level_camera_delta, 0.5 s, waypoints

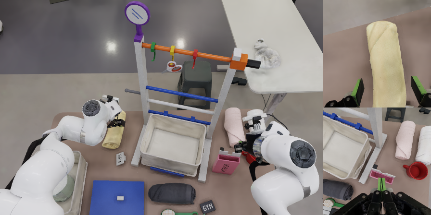R 308 883 407, -14 86 49, 97 2 24, 0. L -257 1118 628, 4 94 33, 99 -1 -12, 87. Camera 1233, 0 84 55, 100 0 0

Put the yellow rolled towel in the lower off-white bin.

R500500500500500500500 L504547505500497501499
